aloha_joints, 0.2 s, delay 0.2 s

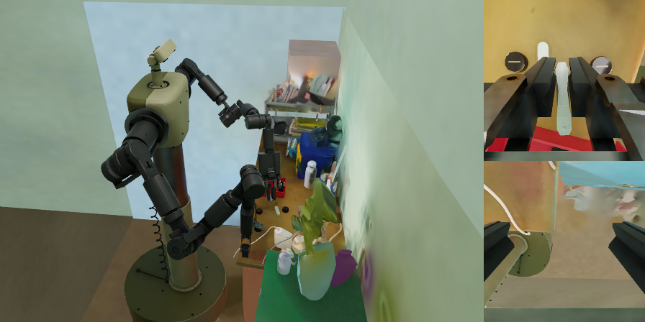R joints -51 61 86 -104 42 139 17, 394 -409 111, -2 2 -100, 0 -100 -2, 78. L joints -141 -113 155 -60 -40 79 7, 473 -76 77, 10 -36 -93, -97 -24 -1, 12. Camera 472 -1314 1110, -9 82 -56, 99 10 0
[-2.458, -1.967, 2.699, -1.044, -0.692, 1.376, 0.127, 0.15, -0.892, 1.061, 1.496, -1.821, 0.729, 2.425, 0.301, 1.00]

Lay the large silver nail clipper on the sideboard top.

[-2.441, -1.994, 2.713, -1.031, -0.671, 1.357, 0.087, 0.00, -0.892, 1.061, 1.496, -1.821, 0.729, 2.425, 0.301, 1.00]
